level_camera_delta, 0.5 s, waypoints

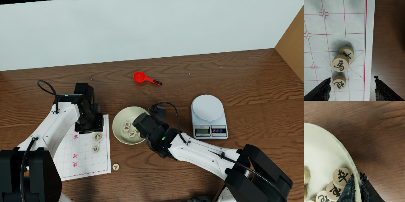R -17 712 298, -15 74 65, 97 24 -4, 8. L -251 720 279, 1 100 5, 99 -2 12, 39. Camera 813, -2 87 50, 100 2 0

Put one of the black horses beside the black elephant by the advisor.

R500500500500500500492 L494507499498500502501
